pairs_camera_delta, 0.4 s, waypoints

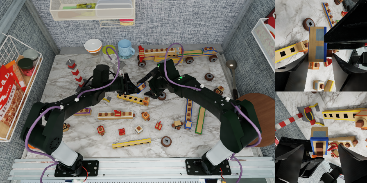R 30 -22 840, -51 -4 86, 51 79 34, 69. L -10 -10 839, 87 -14 48, 49 4 -87, 43. Camera 859, -2 -54 -84

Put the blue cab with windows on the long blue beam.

R: position x=-15 y=+3 z=+8 rotation rx=+1.0 ry=+1.3 rz=+0.9 grip=+1 | L: position x=+0 y=+1 z=+1 rotation rx=-0.3 ry=-0.2 rz=+0.1 grip=-43
